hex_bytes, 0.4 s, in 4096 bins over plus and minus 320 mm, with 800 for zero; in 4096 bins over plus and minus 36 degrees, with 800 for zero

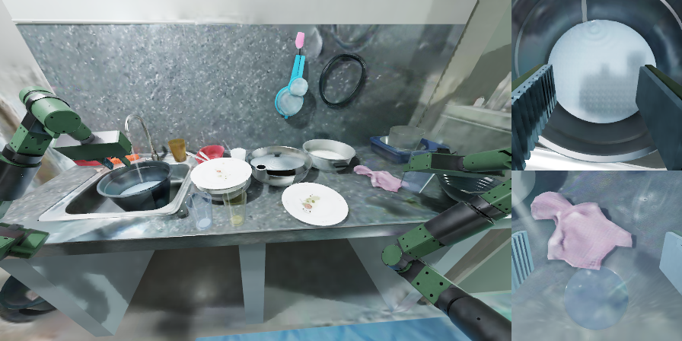R 544 301 492, 20 58 79, 97 0 -25, 77. L -485 295 535, -13 84 53, 97 0 23, 48. Base. Head 0 31. Camera 445, -1 52 85, 100 1 0

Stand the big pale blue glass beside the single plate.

86272C7DA86489C7C093D8008008008008008007038008007FD800800
